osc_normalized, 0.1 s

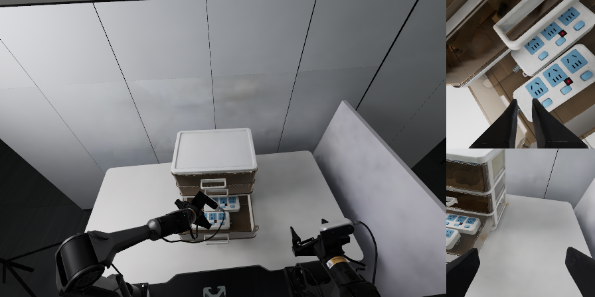R 108 -304 267, 88 5 -46, 11 -99 9, 100. L 263 62 131, 52 -14 -84, -61 -76 -24, 16. Camera -118 -29 920, 67 -4 -74, -9 -100 -3

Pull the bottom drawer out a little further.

[0.000, 0.000, 0.000, 0.000, 0.000, 0.000, -1.00, -0.037, -0.045, -0.038, -0.018, 0.075, -0.009, 0.70]
